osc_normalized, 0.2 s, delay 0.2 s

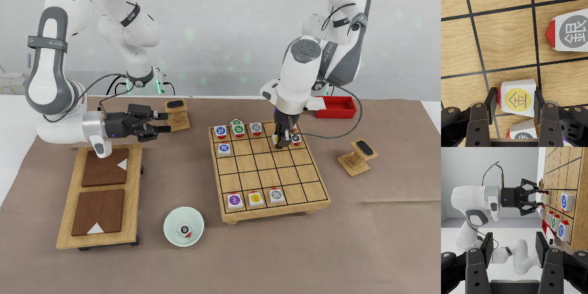R 516 -198 251, -8 100 0, 0 0 -100, 53. L 490 149 138, 0 0 -100, -100 -1 0, 44. Camera 1052 -54 873, -59 1 -81, 0 100 2

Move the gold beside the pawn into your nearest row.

[0.000, 0.000, 0.000, 0.000, 0.000, 0.000, -0.19, -0.124, -0.021, 0.057, -0.001, -0.006, 0.081, 0.91]
